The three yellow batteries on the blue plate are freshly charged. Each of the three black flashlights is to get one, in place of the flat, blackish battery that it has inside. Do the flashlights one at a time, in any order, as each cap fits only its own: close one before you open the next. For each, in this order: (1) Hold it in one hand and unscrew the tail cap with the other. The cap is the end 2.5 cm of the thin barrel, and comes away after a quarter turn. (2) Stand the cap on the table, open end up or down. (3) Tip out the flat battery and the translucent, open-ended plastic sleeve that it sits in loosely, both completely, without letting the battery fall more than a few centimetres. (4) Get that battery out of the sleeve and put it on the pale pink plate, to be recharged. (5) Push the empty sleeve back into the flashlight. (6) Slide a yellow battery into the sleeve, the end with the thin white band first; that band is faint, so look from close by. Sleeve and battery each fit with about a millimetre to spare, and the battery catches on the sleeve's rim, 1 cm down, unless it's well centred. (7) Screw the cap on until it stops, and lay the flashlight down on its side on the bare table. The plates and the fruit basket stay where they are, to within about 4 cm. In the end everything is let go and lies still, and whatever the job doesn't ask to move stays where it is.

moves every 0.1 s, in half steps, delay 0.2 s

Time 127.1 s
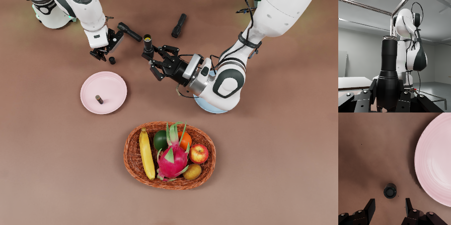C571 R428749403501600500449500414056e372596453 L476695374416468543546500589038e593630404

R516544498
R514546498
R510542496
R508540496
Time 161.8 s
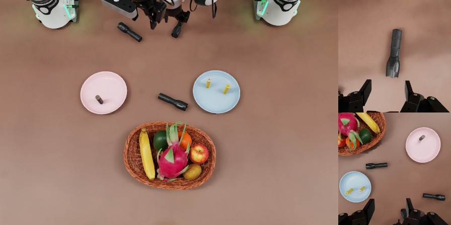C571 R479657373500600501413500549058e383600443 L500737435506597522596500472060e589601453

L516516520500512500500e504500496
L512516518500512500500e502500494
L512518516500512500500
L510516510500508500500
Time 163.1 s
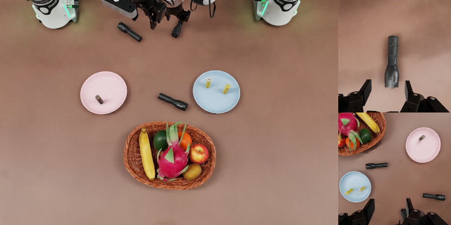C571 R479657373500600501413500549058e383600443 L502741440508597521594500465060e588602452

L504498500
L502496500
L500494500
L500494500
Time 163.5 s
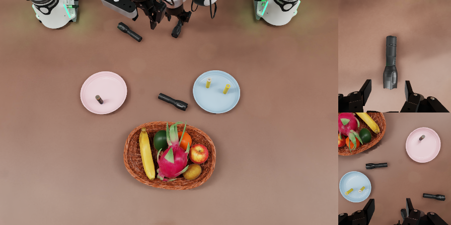C571 R479657373500600501413500549058e383600443 L503741440509597521593500464060e588602452

L500494500
L500494500
L500494500
L502496500
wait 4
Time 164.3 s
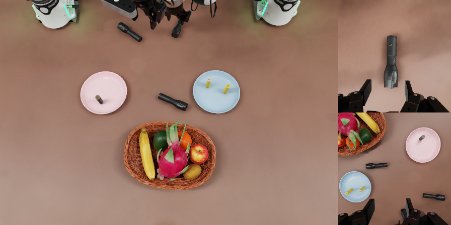C571 R479657373500600501413500549058e383600443 L502741440508597521593500464060e589602452

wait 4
L500528500
L500558500
L498558500
L494572500
L488576500
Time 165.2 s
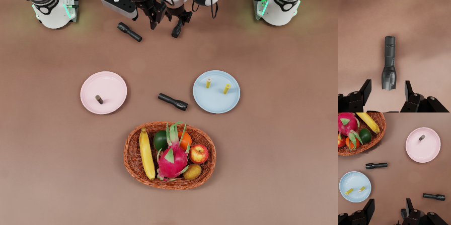C571 R479657373500600501413500549058e383600443 L504743440509597521593500464060e588602452

L486574500
L486564500
L486556500
L484548500
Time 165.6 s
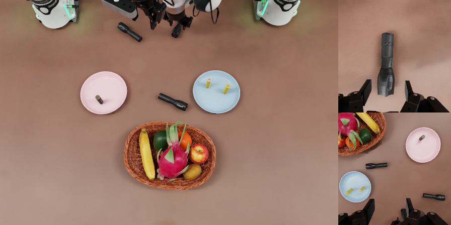C571 R479657373500600501413500549058e383600443 L505751440509597521593499464060e584604450

L484544500
L482536500
L482534500
L482534500
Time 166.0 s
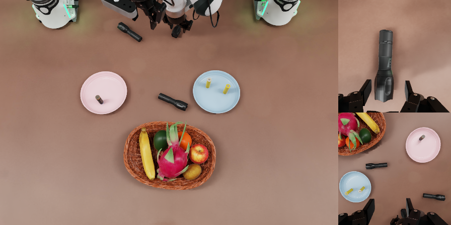C571 R479657373500600501413500549058e383600443 L505756440509597521593499464060e581606449

L482536500
L482540502
L482538502
L482532502
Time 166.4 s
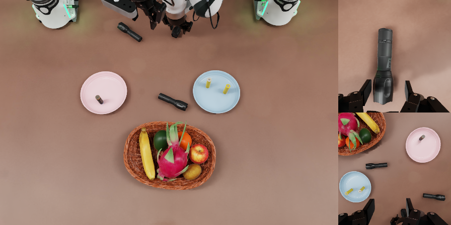C571 R479657373500600501413500549058e383600443 L505758440509597521593499464060e580607448

L480526500
L480522500
L480520500
L480520500
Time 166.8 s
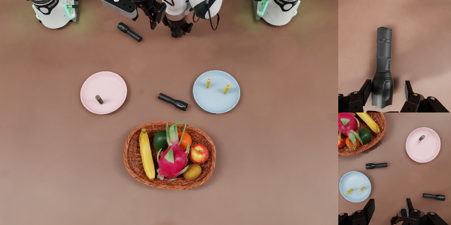C571 R479657373500600501413500549058e383600443 L505760440509597521593499464060e578608448

L482518500
L488516502
L492510502
L498502502
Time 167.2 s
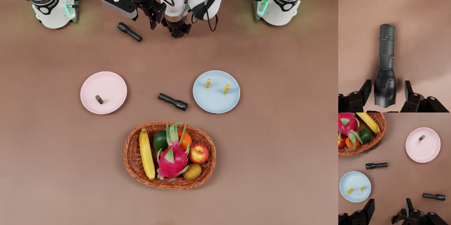C571 R479657373500600501413500549058e383600443 L504761440509597521593500464060e577609447

L500496502
L502492500
L504492500
L504492498
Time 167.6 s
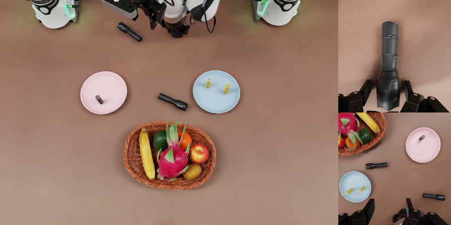C571 R479657373500600501413500549058e383600443 L502763440509597521593500463060e575611446

L504494498
L504494498
L504494498
L506494500
L506494500
L506496500
L508498500
L508500502
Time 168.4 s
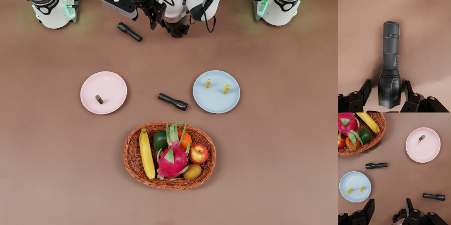C571 R479657373500600501413500549058e383600443 L502762440508597521593500463060e576611447

L506500502
L504500504
hold
hold
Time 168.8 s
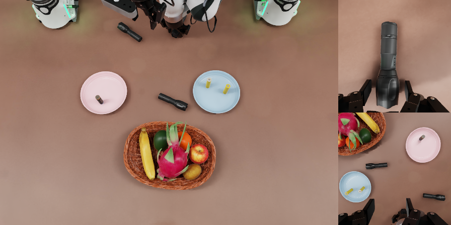C571 R479657373500600501413500549058e383600443 L503762440508597521593500464060e576610447

hold
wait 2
L498500500500498500460
L498500500500498500460
L498500500500498500460
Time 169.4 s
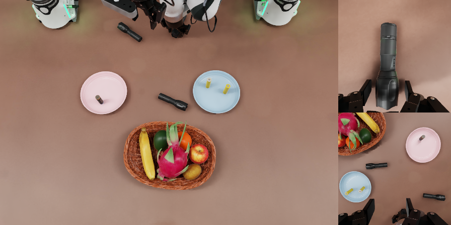C571 R479657373500600501413500549058e383600443 L503762440509597521593500463059e576610447

L498500500500498500460
L498500502500498500462
L498500502500498500462
L498500502500498500462
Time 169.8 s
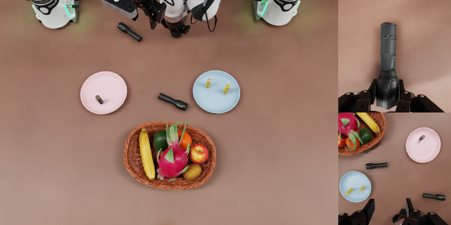C571 R479657373500600501413500549058e383600443 L503762440509597521593500464038e576610447

hold
hold
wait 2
R500502500500492500500 L498470498502500502490
R500506500500482500500 L498440496504498502490
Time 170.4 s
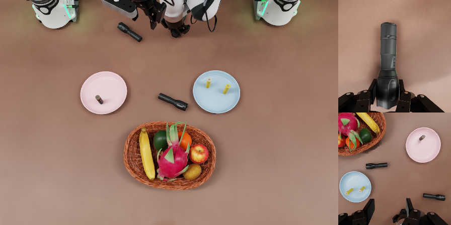C571 R479657373500600501413500549058e383600443 L503762440509597521593500464038e576610447

R500508500500474500500 L498412494
R500508498500478500500 L500420492
R498510498498470500500 L496422480516492506490
R498512498498462500500 L494430470528482512490
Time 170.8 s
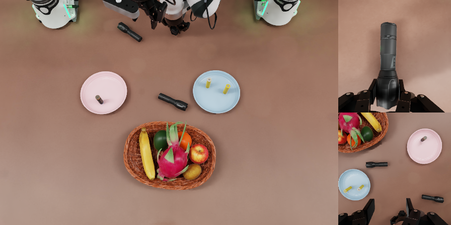C571 R479658373500600501410500544058e383601442 L502756441508597522594500465038e579608448

R496514500498456500500 L490438454538478516490
R492518500498452500500 L486440440542478518490
R490520500498452500500 L478442436544476518490
R488522500498450500500 L468444436544476518490
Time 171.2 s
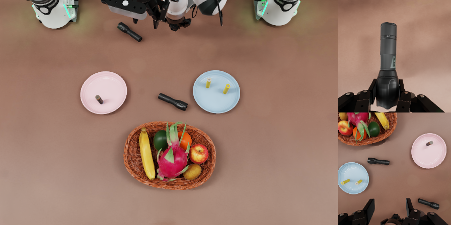C571 R480659373500600501404500527058e383601442 L501745437499594535597509477038e586604448

R488518500498464502500 L464446438544476520490
R486514498498478502500 L460450438544476520490
R486508498498488502500 L458458434544476520490
R486508498498492500500 L458464430546476520490e498538412
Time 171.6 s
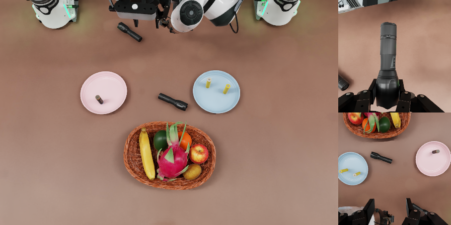C571 R480660373501600501400500507058e384601442 L499735428485583554598521496038e589604442

R486506496 L458466426546476522490e498544404
R486506496 L456466426546476522490
R484506498 L456464426546474524490
R486502502 L456462426546474524490
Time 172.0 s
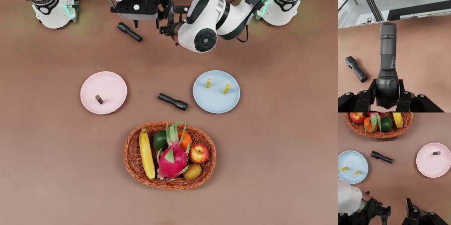C571 R481661373501600501400501504058e384601442 L495727419469568567595528516038e591606434

R490498504 L456460428546474524490
R492494506 L456458426546474524490
R494492506 L458458424546474524490
R496494504 L460458422546472522490e520558412
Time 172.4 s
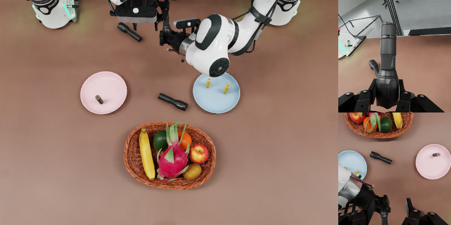C571 R479662372500600500400500503058e383601442 L491720410453548574588530537038e592611424

L462458422546472522490e524560414
L462454420548472522490
R502504498 L464450418550470522490
R502504498 L466450418550470520490
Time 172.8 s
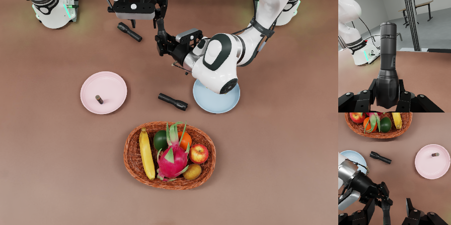C571 R479661373500600500400500503058e382600443 L487713401438527574578529555038e594616416

L466452418550470520490
L466450420550470520490
L470452422546472520490
L474458428542476518490
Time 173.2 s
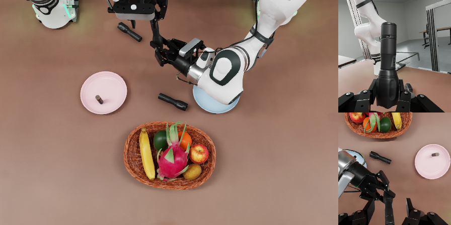C571 R478661373500600500400500503058e382600443 L482706391425504566565521573038e597621409

L480464436536480516490
L486474452526486514490
L490478456522488512490
L492480458520490510490
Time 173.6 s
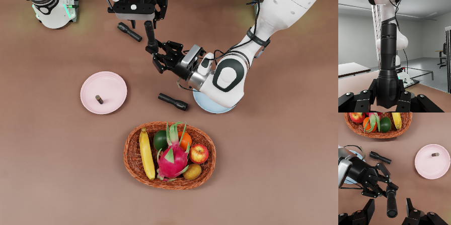C571 R478661373500600500400500503058e382600443 L479700383418488556555511583038e598625405

L492480458520490510490
L494480460518490510490
L494482462518490510490
L494484464518492510490
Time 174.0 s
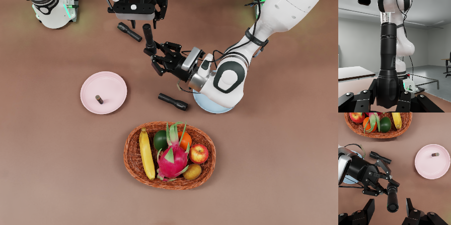C571 R478661373500600500400500503058e382600443 L477698380416481551550506586038e598626404

L496484464518492510490
L496486468514492510490
L498490470512494508490
L500494476508496506490
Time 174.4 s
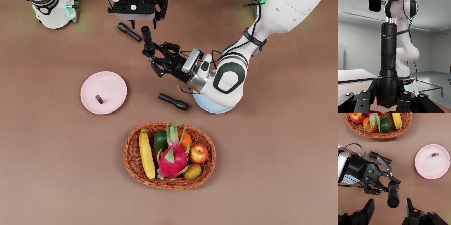C571 R478661373500600500400500503058e382600443 L476696377414477546547503588038e599627403

L502494478508498506490
L502494478508498506490
L502494478508498506490
L502496480506498506490
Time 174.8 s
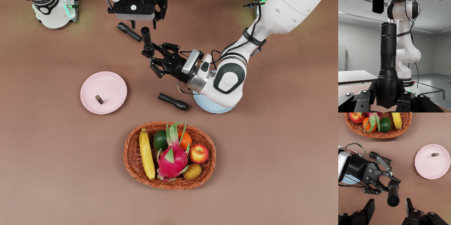C571 R478662373500600500400500503058e382600443 L476696377414476545546502589038e599627403

L502500484
L500502492
hold
L498500506
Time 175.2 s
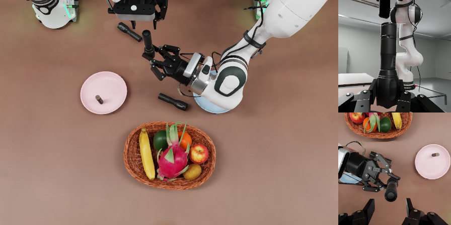C571 R479662373500600500400500503058e382600443 L476695374414472543545500589038e601629401

L498498508
L500498506
L502500506
L502502504
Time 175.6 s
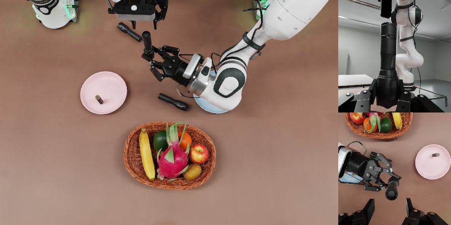C571 R479661373501600500400501503058e382600443 L476695373415471543545500589038e601630400

L502502504
L502502504
L502502504
L502502504
R500520498504500502500 L502502504
R500534496 L502502504
R500540496506502504500 L502504504
R498544496 L502504504
R498540498 L502506504
R498534500 L502504504
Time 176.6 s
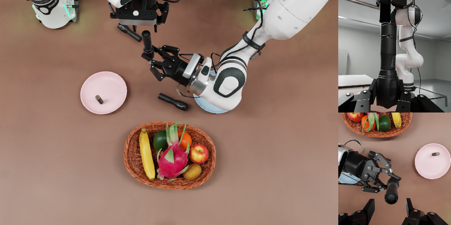C571 R479665372499600502400499503058e383601442 L476694373415471543545500589038e601630400

R498522502 L502504504
R496520504 L500502504
R496520504 L500502502
R496524504
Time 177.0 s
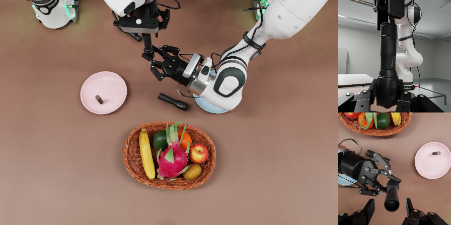C571 R479669372498600503400498503058e385602440 L476695374415472544545500589038e600630401

R494526504
R494524504
R494518504
R494512504
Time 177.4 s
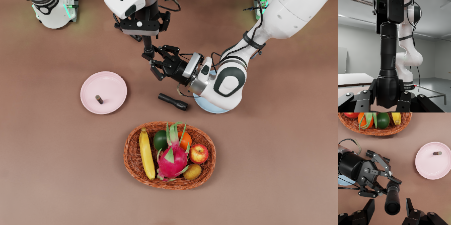C571 R479672372498600503400498503058e385602440 L476695374415472544545500589038e600630401

R494508504
R494506504
R492506506
R492502506
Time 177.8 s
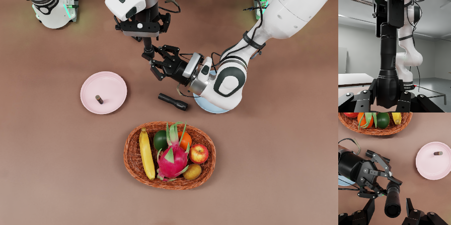C571 R480673372498600503400498503058e385602440 L476695374415472544546500589038e600630401

R492496506
R492492506
R494492506
R496496504
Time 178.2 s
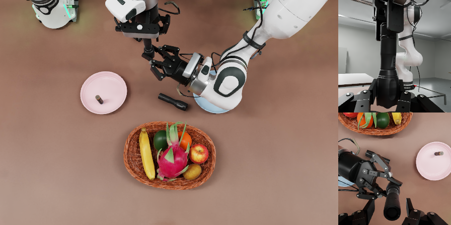C571 R479675372498600502400498503058e384601441 L476695374415472544546500589038e600630401

hold
hold
R504504498
R504502498
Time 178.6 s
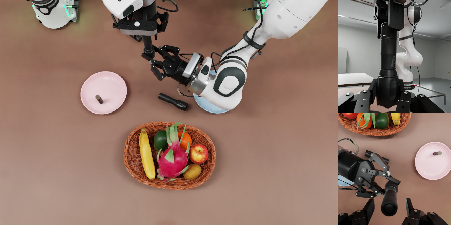C571 R478673373498600502400498504058e383601442 L476695374415472544546500589038e600630401

R506502500
R506500500
R506500500
R506500500
R504500498
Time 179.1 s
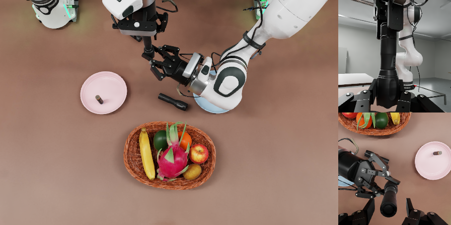C571 R478674373499600502400498504058e383601442 L476695374415472544546500589038e600630401

R504500498
R504500498500498500460
R504500498500498500460
R504500498500498500460
R504500498500498500462
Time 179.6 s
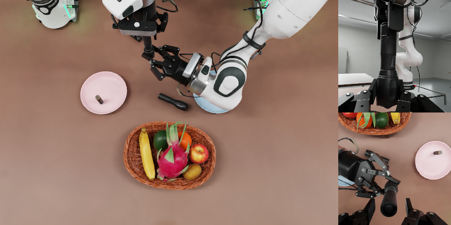C571 R478674373499600502400499504047e383601442 L476695374415472544546500589038e600630401

R504502498500498500473
R504500498500498500473
R504500498500498500473
hold
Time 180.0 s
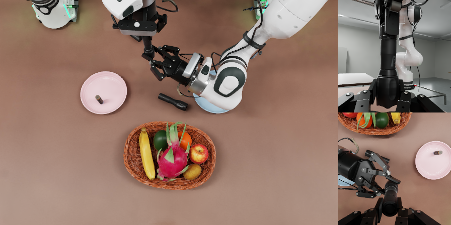C571 R478674373499600502400499504028e383601442 L476695374414472544545500589038e600630401

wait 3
R502500500500452498490
R502500500500406498490 L498496502
R500500500500370498490
R500500500500360498490
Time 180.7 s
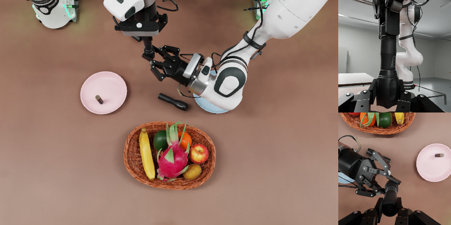C571 R479674372499600502400499492028e383601442 L476695374414472544545500589038e600630401

R500500500500396500490
R500502500500392500490
R498502498498380500490
R498502498498360500490
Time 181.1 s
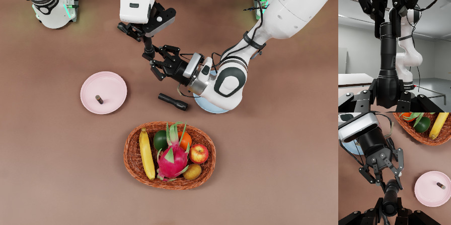C571 R479674372500600503425502434027e383601441 L476695374415472544546500589038e600630401

R498502498496352500490
R498502498496352500490
R498502498496392502490
R496506500496390502490
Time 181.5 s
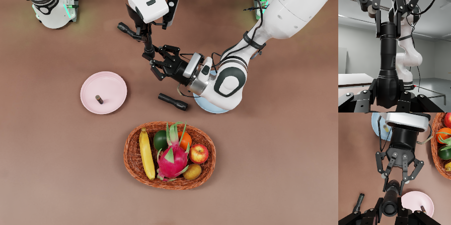C571 R479673372501600504486504401027e383601441 L476695374415472544546500589038e600630401

R494508500496426504490
R494508500496454504490
R492502500496480506490
R492494500496492506490
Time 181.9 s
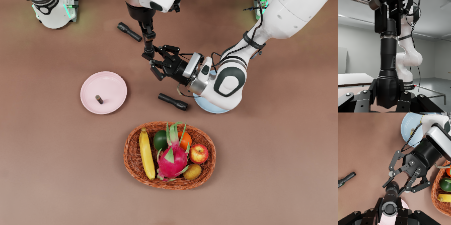C571 R480673373501600504537503407027e383601441 L476695374415472544546500589038e600629401

R492472498496496506490
R494452498496498506490 L502500496
R494456496494498506490 L504504496
R496468496494498504490 L504508496
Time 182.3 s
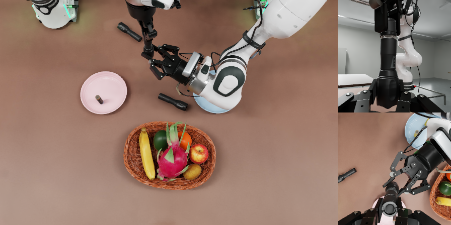C571 R480671373501600505542504409027e383601440 L476694375415472544546501589038e600629401

R490488496494500506490 L504508496
R484500494496500508490 L504506498
R482504494496500508490 L504506498
R482502492496500508490 L504504498
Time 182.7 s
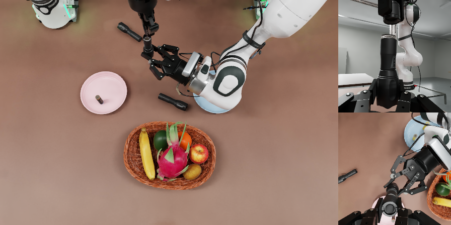C571 R481666373502600504543503410027e383601440 L475694374415472544546501589038e600629401

R486500494496502506490 L504504500
R490498496 L504504500
R494498498
hold
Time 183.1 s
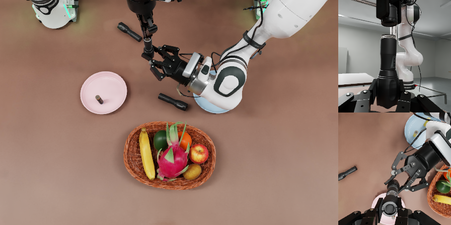C571 R479667372500600503543503410027e383601440 L476695374414473544545501589038e600629401

hold
hold
L500496502
L500496500
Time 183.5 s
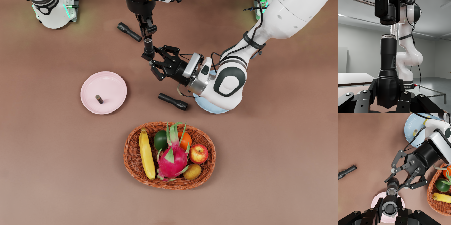C571 R479666372499600502543503410027e383601440 L476696374414473543545500589038e600629401

hold
hold
hold
hold
